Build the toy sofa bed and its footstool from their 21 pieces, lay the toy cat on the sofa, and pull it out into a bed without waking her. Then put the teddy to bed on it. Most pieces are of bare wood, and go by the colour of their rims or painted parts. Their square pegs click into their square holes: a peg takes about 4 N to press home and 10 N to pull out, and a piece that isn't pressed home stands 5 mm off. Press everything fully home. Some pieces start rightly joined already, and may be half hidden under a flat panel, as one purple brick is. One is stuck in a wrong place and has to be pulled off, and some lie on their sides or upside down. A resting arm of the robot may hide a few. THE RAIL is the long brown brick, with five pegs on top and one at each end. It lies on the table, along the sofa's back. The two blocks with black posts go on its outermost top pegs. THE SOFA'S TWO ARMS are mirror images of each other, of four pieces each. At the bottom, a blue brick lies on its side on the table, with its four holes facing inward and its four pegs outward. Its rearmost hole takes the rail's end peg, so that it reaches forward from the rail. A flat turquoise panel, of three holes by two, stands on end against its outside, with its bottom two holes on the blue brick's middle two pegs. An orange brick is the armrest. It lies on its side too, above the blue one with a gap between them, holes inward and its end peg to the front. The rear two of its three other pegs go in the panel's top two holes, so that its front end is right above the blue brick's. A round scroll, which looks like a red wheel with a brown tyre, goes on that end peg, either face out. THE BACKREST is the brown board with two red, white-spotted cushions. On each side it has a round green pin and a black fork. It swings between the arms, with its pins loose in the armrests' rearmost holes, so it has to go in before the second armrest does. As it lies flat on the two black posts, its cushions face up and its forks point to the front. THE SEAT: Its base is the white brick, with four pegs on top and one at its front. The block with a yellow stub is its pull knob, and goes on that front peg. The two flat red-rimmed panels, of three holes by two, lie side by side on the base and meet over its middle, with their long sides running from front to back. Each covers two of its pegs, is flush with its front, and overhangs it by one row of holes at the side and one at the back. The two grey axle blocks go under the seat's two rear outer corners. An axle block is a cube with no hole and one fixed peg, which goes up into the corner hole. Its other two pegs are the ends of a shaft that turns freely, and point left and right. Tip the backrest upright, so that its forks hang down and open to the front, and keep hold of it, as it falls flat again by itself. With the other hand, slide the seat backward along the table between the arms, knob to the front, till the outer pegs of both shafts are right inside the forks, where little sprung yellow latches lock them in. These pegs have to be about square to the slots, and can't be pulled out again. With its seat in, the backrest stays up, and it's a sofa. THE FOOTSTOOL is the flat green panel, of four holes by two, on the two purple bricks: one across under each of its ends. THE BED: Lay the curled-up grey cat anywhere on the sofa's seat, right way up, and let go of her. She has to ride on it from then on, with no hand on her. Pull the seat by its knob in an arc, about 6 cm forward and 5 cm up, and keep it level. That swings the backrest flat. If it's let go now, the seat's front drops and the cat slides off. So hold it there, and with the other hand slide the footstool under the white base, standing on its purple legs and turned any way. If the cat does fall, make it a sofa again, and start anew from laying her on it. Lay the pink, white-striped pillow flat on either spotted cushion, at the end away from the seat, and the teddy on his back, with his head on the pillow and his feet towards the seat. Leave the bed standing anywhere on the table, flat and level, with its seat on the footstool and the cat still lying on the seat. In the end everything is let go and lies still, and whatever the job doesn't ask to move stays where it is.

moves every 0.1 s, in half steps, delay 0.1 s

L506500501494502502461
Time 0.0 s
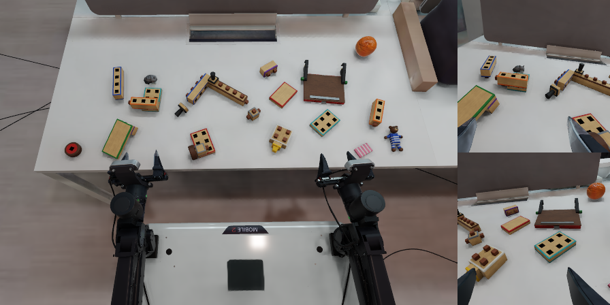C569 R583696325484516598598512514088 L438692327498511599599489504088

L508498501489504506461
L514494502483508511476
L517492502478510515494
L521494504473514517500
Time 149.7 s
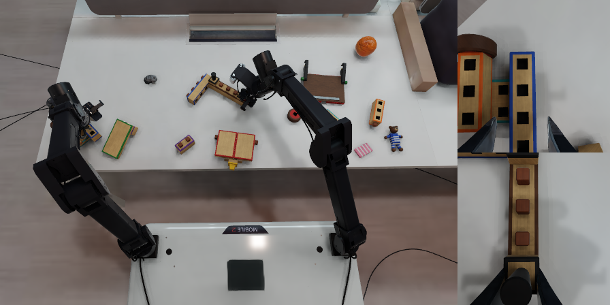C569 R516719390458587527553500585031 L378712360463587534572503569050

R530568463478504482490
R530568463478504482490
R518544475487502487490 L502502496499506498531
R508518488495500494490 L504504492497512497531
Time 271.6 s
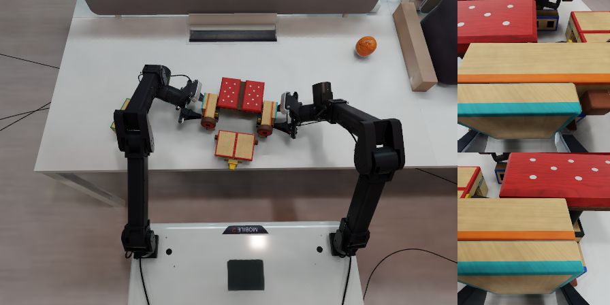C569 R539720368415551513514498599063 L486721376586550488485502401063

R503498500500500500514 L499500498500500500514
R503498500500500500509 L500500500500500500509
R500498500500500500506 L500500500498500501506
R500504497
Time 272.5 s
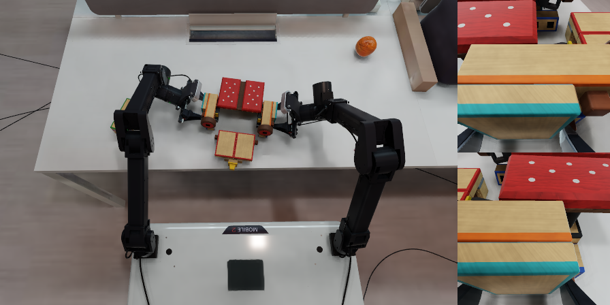C569 R539719369414550513514498599072 L486721376586550488485502401071

R536470494 L465480505
R546458494 L453476505
R545454492 L451476503
R525450493 L470468498501498502500
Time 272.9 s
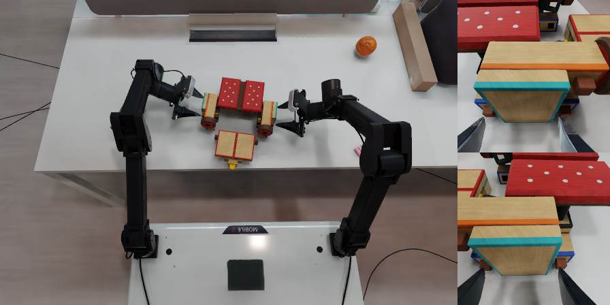C569 R546715368415551514515499599072 L480717378586549488486502401071

R506444495 L489456496503496503500
R494448502493506508500 L502436499508490504500
R492456509486514514500 L509420498509486505500
R495470509486514511500 L507440502508488504500
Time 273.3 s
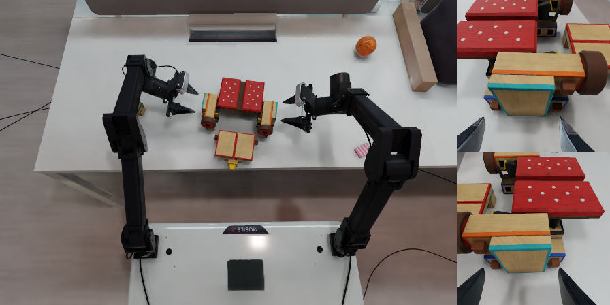C569 R548706368415550514517501599072 L477708377586551493490503401071

R494476515483516514500 L511460494504482505500
R492478519477520519500 L513474482499476506500
R490478523473524524500 L518472475502470506478
R489476524472522525500 L523476471504468505478
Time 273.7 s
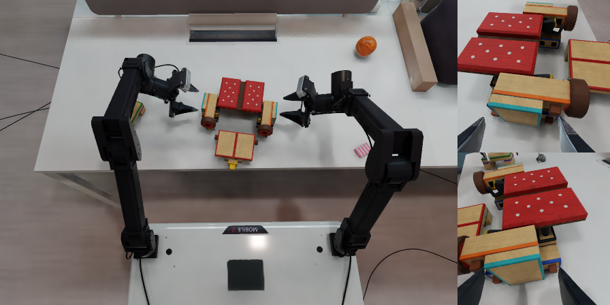C569 R547703371412544519528515595072 L480701373585553503502502400066

R490474526471520528500 L525484464501464504488
R490476526470518529500 L525484462499460506500
R490484526469518528500 L527482460499456506500
R491488528467516526500 L527482463499454506500
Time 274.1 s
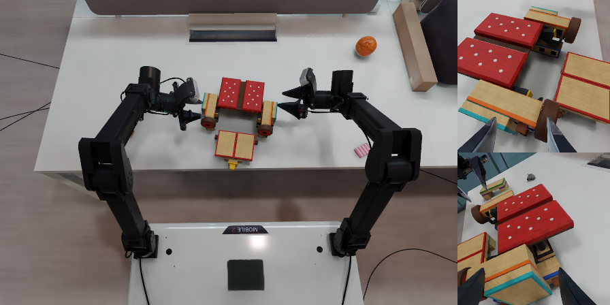C569 R545699375409534524536537586072 L485698363580557520524500403049

R491492528466512528500 L527484463498454504500
R490492526466510528500 L525486464500454503500
R490496526466508528500 L524488463500452503500
R492496525466508528500 L522490464500452503500
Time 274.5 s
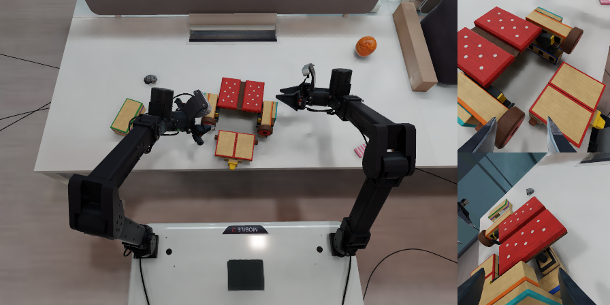C569 R544698380406524526535560572072 L491697352570561537548498412049

R492500525466506528500 L522492464500452503500
R491500528466504528500 L521496465498450504500
R491504528466500525500 L520498464497450503500
R491504528465500523500 L520500464498450501500
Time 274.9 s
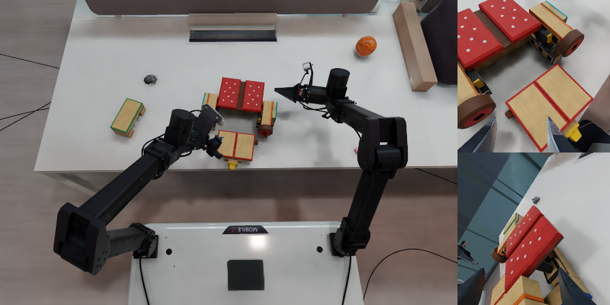C569 R542699384404514525525580554072 L496698342555566552570498428049

R491504528465498523500 L518502462498450501500
R491506528465496523500 L516506462498448504500
R492508525467494519500 L513510459498448504500
R492506522470494517500 L512510457497448503500
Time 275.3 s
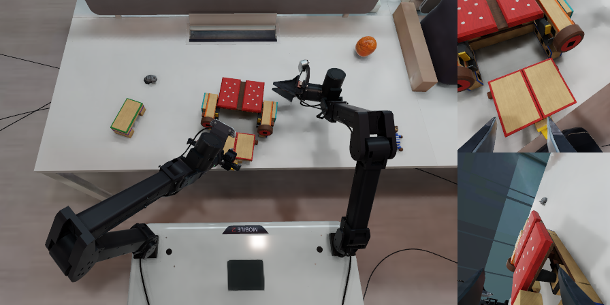C569 R540702389402505521512593534072 L502700332537570561586499449049

R484502515482492512500 L516510459500448503500
R479500512490490510500 L517514458501448502500
R485498507497492505500 L507530474504460502500
R495496504 L498536494507474499500
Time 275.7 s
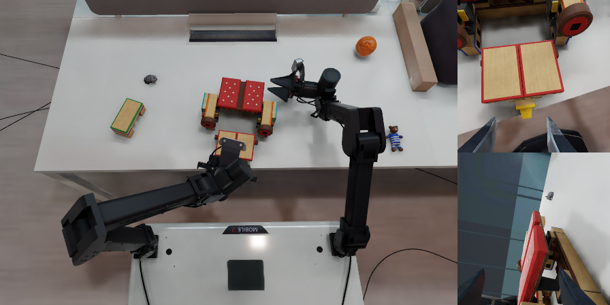C569 R537704391401500515503598522072 L506705322517573566596501474049

R501496504 L497532505509484498500
R502498506 L502524506509490498500
R502498506 L503512507509492495500
R502498506 L500508510507494497500
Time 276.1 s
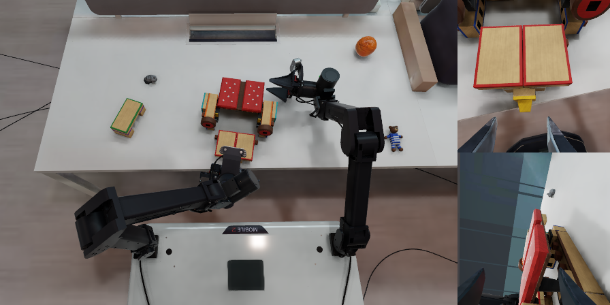C569 R537703391401499513502598521072 L506712320511573567598502481049

R502498506 L498508514509494498500
R501500504 L498508514507494499500
L497508515507496499500
L497506515509496498500
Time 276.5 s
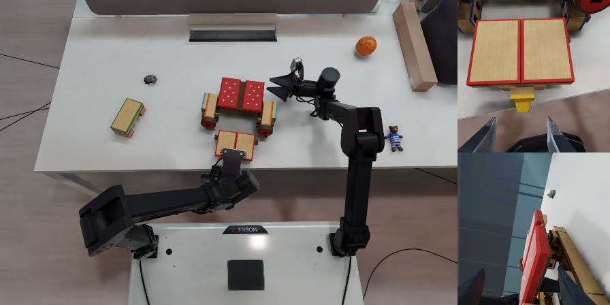C569 R537703391401499513502598522072 L506715320511573567598502482049

L498508514509496498500
L499504511507496499500
L499498511507496499500
L499494511507496499500
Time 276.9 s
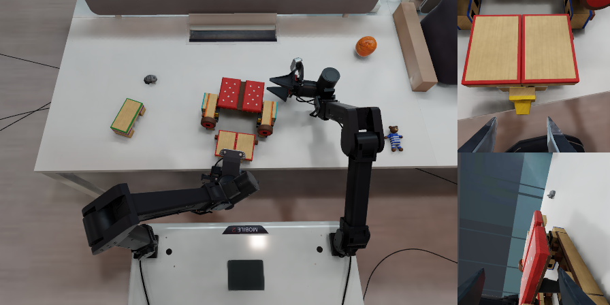C569 R537703392401499514502598522072 L506717321511573568598501483049

L496494511507496499500
L496494511507496499500
L498492510507496499500
L499494508
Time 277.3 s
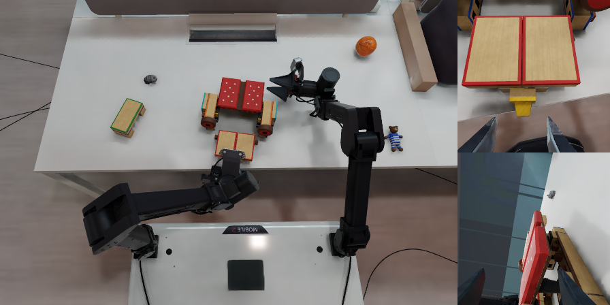C569 R537703392401499514502597522072 L506717321511572569599501484049

L498496504
hold
hold
hold
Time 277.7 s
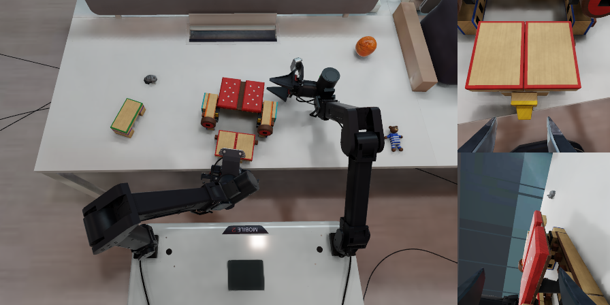C569 R537703392401499514502597522072 L506717322510571570599501485049

R490500500 L502514512
R480500503 L503528520
R474498503 L505536522
R477498503 L508532519
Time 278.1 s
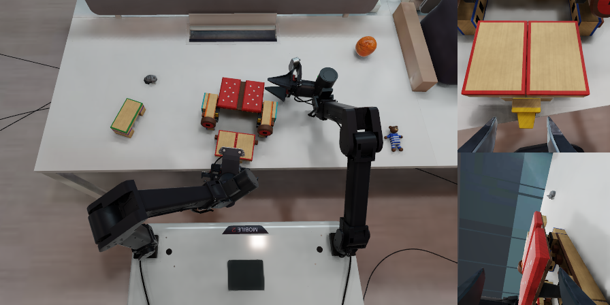C569 R534703392401499514502597522072 L505720325509570571599502486049

R484500505 L510528515
R493502503 L509516508
R490502503 L508512504
R484500503 L507512502
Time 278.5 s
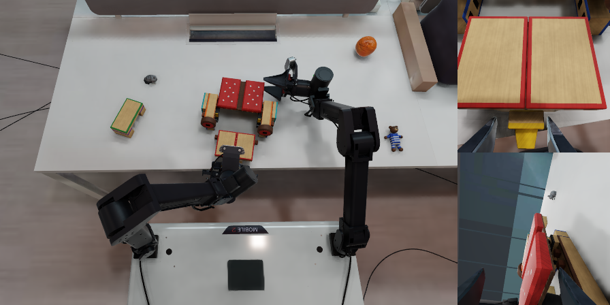C569 R532703392401499514502598522072 L506724328509570571599502486049

R481500502 L507512502
R483500504 L504508499
R485500504 L505506496
R485500504 L505504496
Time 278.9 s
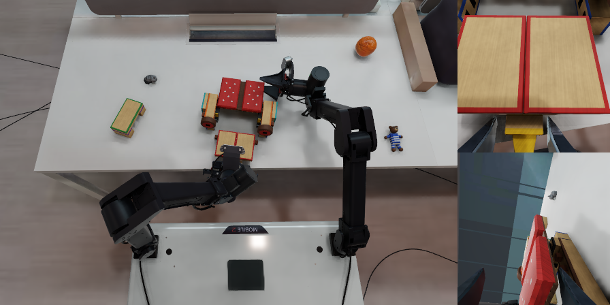C569 R528703393401499514502598522072 L506725329509570571599502486049

R487500503 L505504496
R494500502500500500460 L505504496
R498500501500500500460 L505504496
R500500500500500500474 L503504497
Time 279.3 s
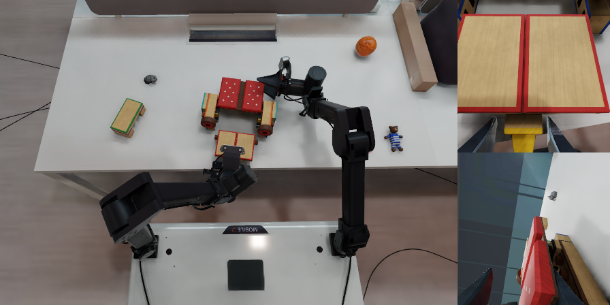C569 R526703393401499514502598522048 L506725329509570571599502485049

R500496500503500500492
R499496498
R499496498
R500496500
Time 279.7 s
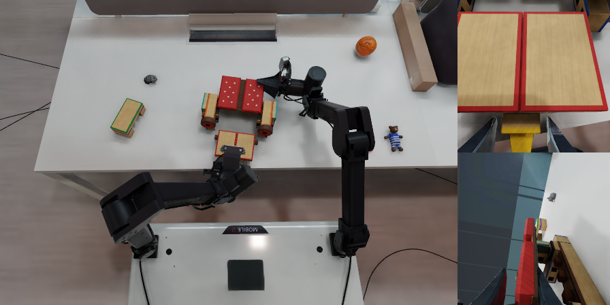C569 R526704394401499515503598522031 L506726328510571570599501485049

hold
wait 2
L500500500500500500460
L500500500500502500460
L500500500500502500466
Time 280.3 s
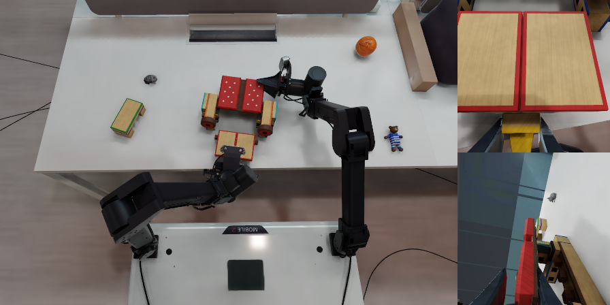C569 R526703394401499515502598522031 L506726328510571570599501485032

L500500500500500500470
L500500500500500500470
L500500500500500500470
R500500500500500500469
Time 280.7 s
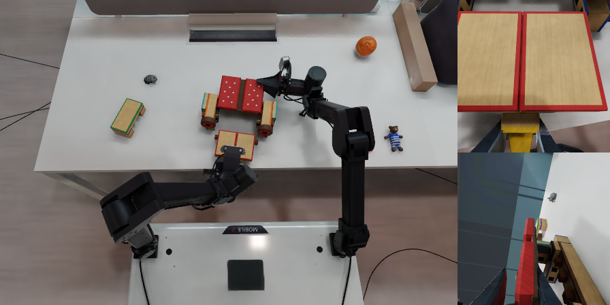C569 R526703394401499515502597522031 L506726328510570570599501484030

R500500500500500500469
R500500500500500500483
R499500498500500500483
R500500500500500500483
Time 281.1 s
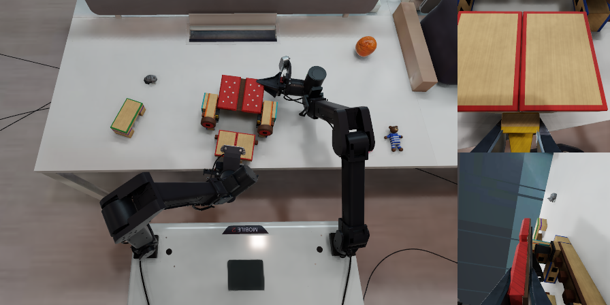C569 R526703394401499515502597523018 L506726328510570570599502484030

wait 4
R500494497507500499490
R499490496514500499490
R498482491527500496490
R498478488536500494490
R499476486541500493490
R497478484541500493490
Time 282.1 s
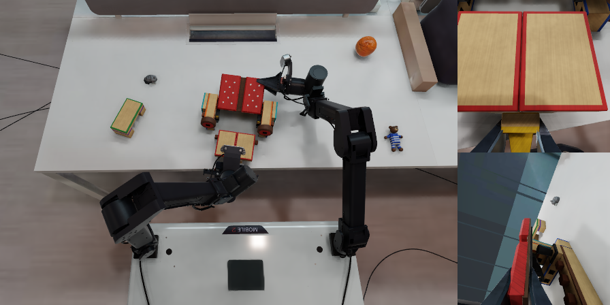C569 R526700392401499514505592539018 L506726328510570570599502484030

R496478483541500493490
R497480480541500493490
R497482480541500493490
R495482478541500493490
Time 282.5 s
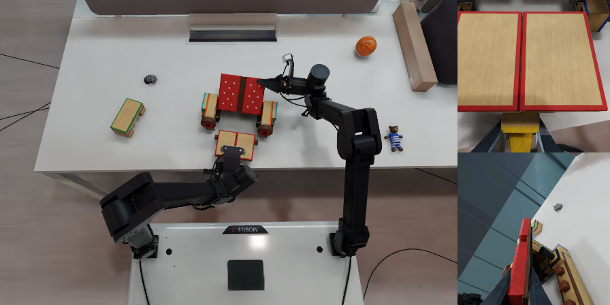C569 R526695390401499514508578562018 L506726328510570570599502484030

R497484477541500493490
R496486475541500493490
R496488475541500493490 L497498500
R496490475539500494490 L493496501
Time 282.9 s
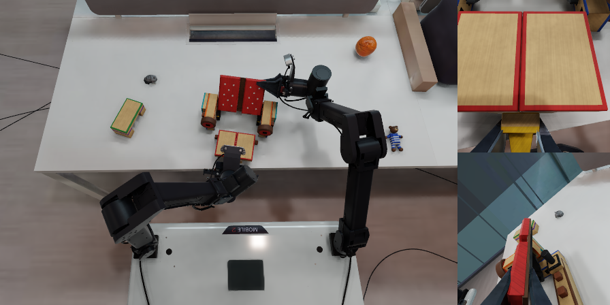C569 R525692385401500514511559580018 L506726328510570570599502484030

R496492475536500494490 L495498509
R495494478533500494490 L497498515
R496498483525500496490 L500498516
R497500487520500497490 L501498514
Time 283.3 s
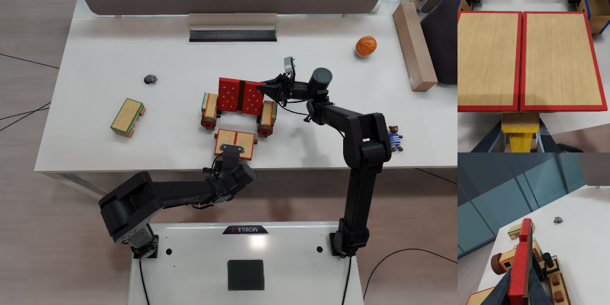C569 R525689381401500514513539591018 L506726330511571570599501484030

R497500487517500496490 L503498516
R497500487517500496490 L501498517
R498502488516500497490 L502498512
R498502488513500497490 L501498507
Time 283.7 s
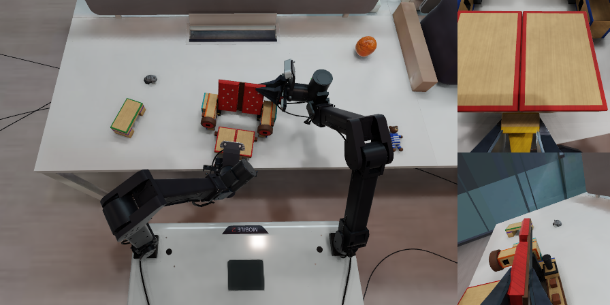C569 R524689379401500514513527595018 L506726332511571570599501484030

R499502493507500499490 L501498504
R500502497 L501498504
L501498504
L501498504
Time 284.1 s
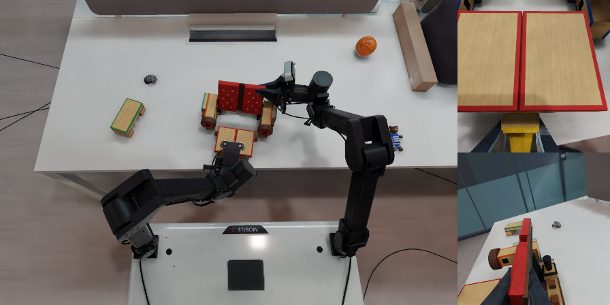C569 R524688378401500514513522597018 L506726332511571570599501484030

L501498504
L500498503
hold
hold
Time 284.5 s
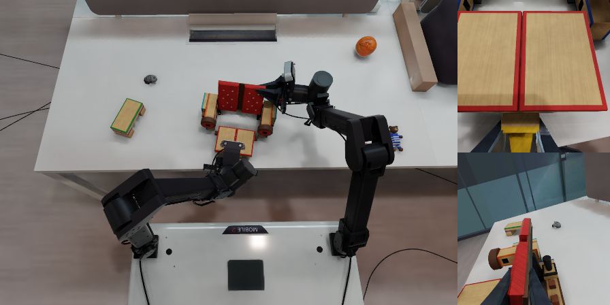C569 R524688378401500514513522597018 L506726332510571570599501484030

L499498508
L498498517
L503498529
L506498536
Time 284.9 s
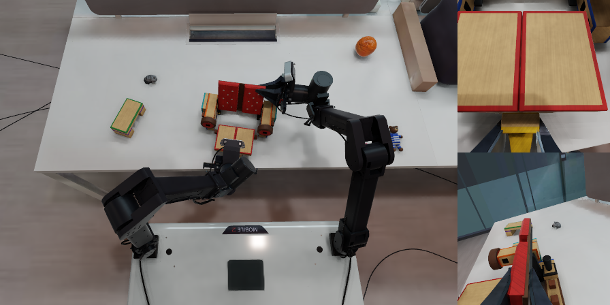C569 R524688378401500514513522597018 L506726334510571570599502484030

L507498538
L507498531
L506498523
L504498515
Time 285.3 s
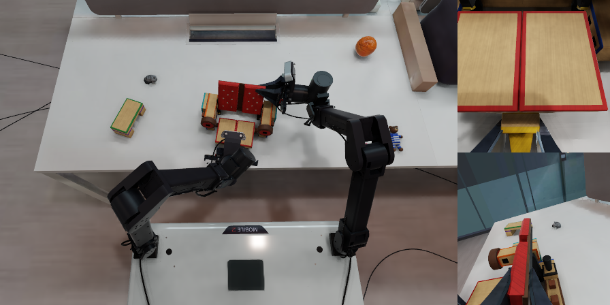C569 R524688378401500514513522597018 L507726341510571570599502485030

L504498512
L506498513
L505498516
L504498515
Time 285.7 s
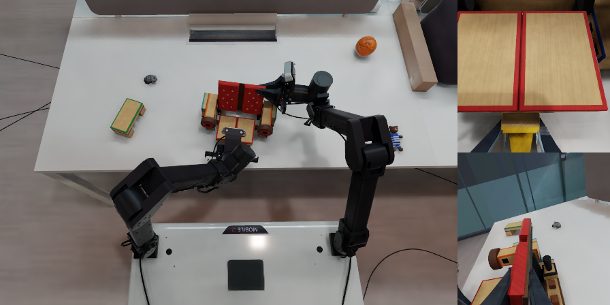C569 R524688378401500514513522597018 L507726344510571570599502484030

L504498515
L506498511
L504498505
hold
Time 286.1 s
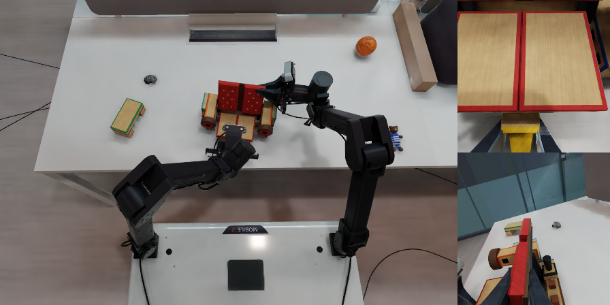C569 R524688378401500514513522597018 L508726346510571570599502484030

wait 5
L505498506
L507498512
L508498517
L505498519
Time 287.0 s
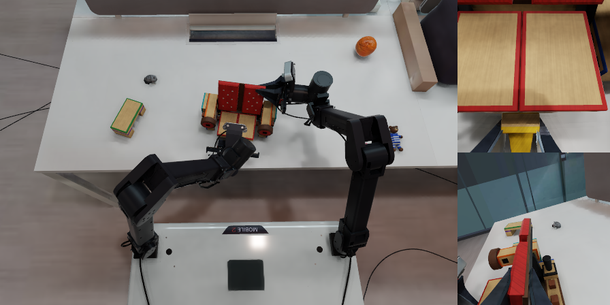C569 R524688378401500514513522597018 L509726348510571570599501484030

L503498520
L502498522
L502500522
L503498523
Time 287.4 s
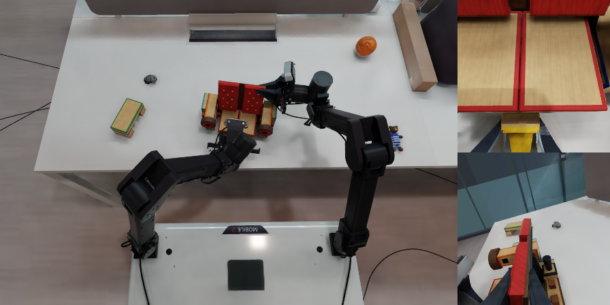C569 R524688378401500514513522597018 L509726351510571570599501484030

L503498520
L503498520
L503500520
L502498522
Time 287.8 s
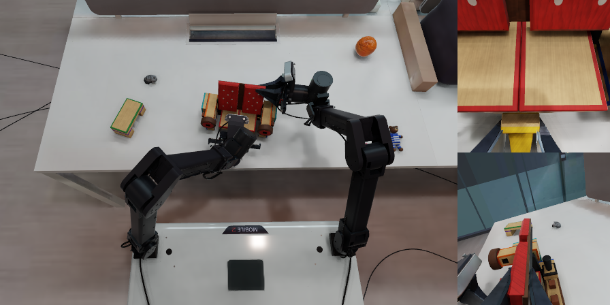C569 R524688378401500514513522597018 L510726355510571570599501484030

L507498512500494500490
L511498507500490500490
L507498505502490499490
R497502497 L504498505503494497490
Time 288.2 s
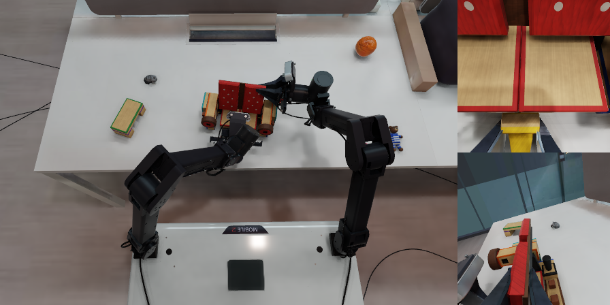C569 R524688378401500514514522597018 L511726356507572569599502487030

R497502497 L499498506503502497490
R497502497 L493498508503508497490
R497502497 L492498509503512497490
R497500497 L491498508502512499490
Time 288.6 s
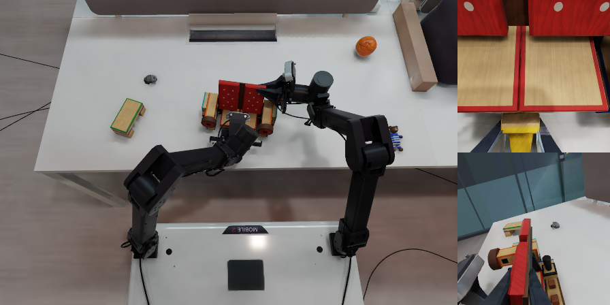C569 R524688378401500514514522597018 L511726357510571569599501484030

R497500497 L491498508503506500490
R497502497 L492498506
R497502497 L499498506503496500490
R497500497 L504498505501490502490
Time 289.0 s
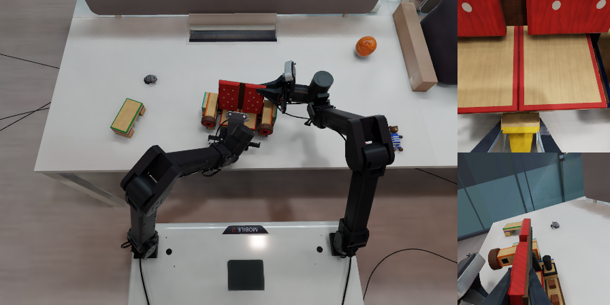C569 R525688379401500515514522596018 L510726357513571569598501480031

R497500497 L501498504501490502490
R497500497 L501498504
R497500497
hold
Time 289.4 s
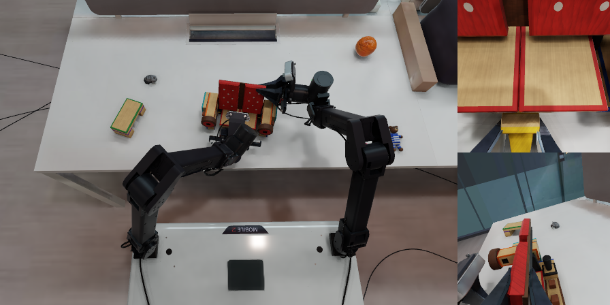C569 R525688379401500515514522596018 L511726357510572569599502484031

R497500497
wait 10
R500502497 L499498498
R499502496 L497498497
R499502496502500499520 L497500497503500500520
R500502497502500499520 L496500498503500500520
R501500504502504499515 L497500497500500500516
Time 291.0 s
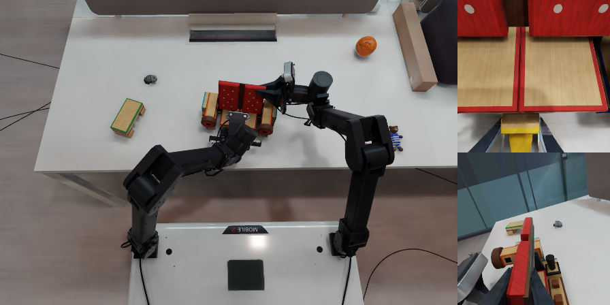C569 R523689377401501511511524596029 L511726357510571570599502484040

R512494518507510499500 L495502494
R513492520508512501500 L495502494
R513492520508512501500 L495502494
R513492520506510501500 L495502494
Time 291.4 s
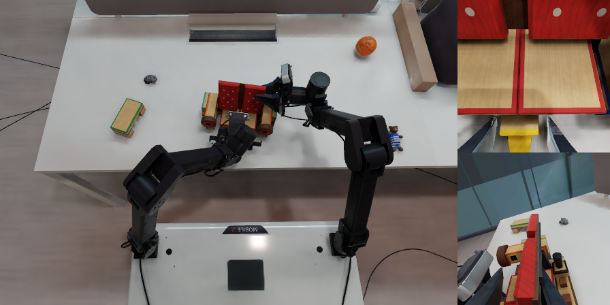C569 R522690375400501509509525596037 L511726357510570570599501484049

R509494518504510499500 L497500497
R506494513503508500500
R525490506 L497486490
R547486498 L495470478
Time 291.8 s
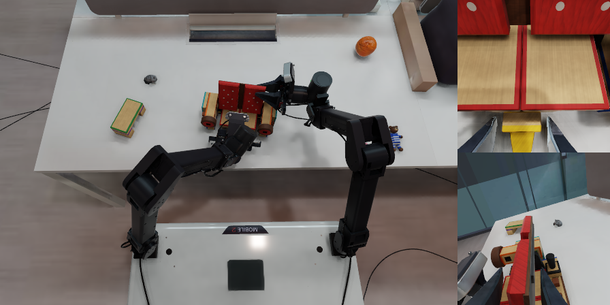C569 R524689377401501513513523597037 L510726356510571570599502484049

R561484492 L497462471
R559486491 L496466470
R532492492 L495468471
R511498494 L493468472
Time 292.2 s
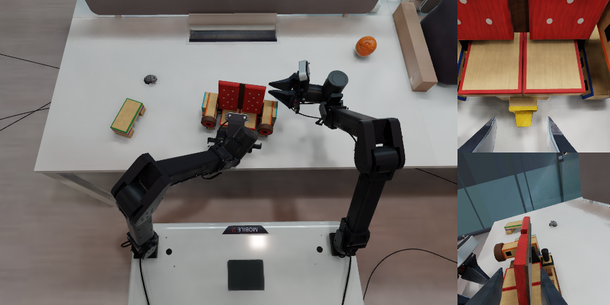C569 R535686377401500515515521597037 L510718352511571570599502483049

R498502494 L496460483498498501513
R499502496 L498454494498498501513
L492440506501498502507
L485432510
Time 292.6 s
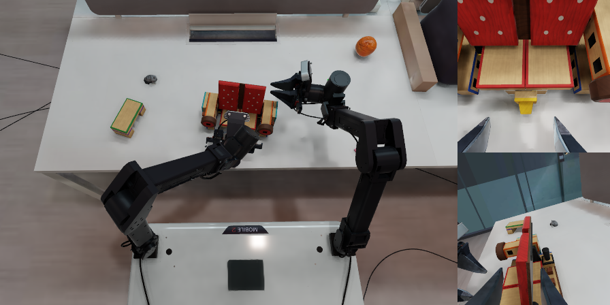C569 R536686377401500514514522597037 L509710349510571570599502484062

L486446508
L468466521
L451478535
L444476542
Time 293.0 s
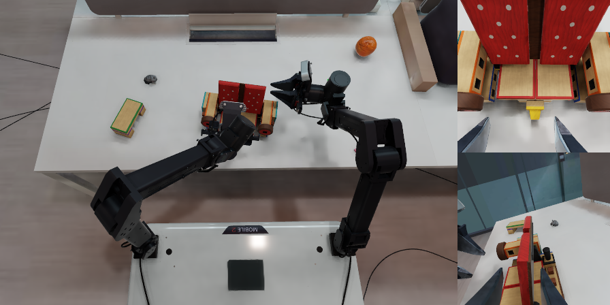C569 R536686376401500514514522596037 L504700352509570571599502486062

L447480540
L449484541
L450486543
L473490530
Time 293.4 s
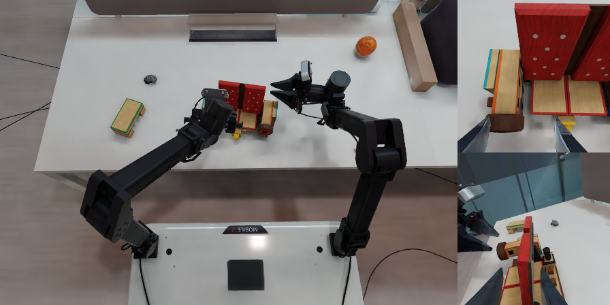C569 R535686376401500514514522596037 L492697361508571570599502487062

L475488530
L465486539
L448484550502500499500
L472488533
